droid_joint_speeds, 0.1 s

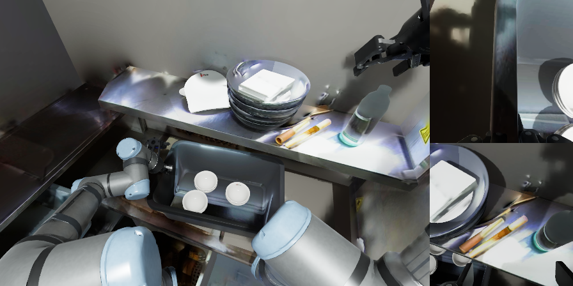R joints 45 -101 42 -52 -69 -43, 374 -356 733, 50 0 -87, 2 -100 1, 87. L joints -74 -84 -130 -38 72 21, 495 220 165, 36 -21 -91, -18 -97 16, 10. Camera -91 1 974, 69 0 -72, 2 -100 2

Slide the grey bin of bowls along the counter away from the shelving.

[0.00, 0.00, 0.00, 0.00, 0.00, 0.00, 0.01, -0.11, 0.00, -0.01, 0.04, 0.03, -0.10, 1.00]
